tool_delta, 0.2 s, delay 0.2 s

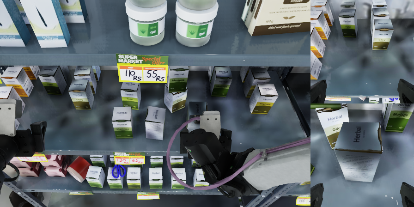R 137 591 378, 0 46 89, 100 -3 1, 86. L -324 494 333, 0 47 88, 100 0 0, 77. Camera 672, 0 77 63, 100 0 0

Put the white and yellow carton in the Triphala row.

R511495499492505505501 L500504496499500500501
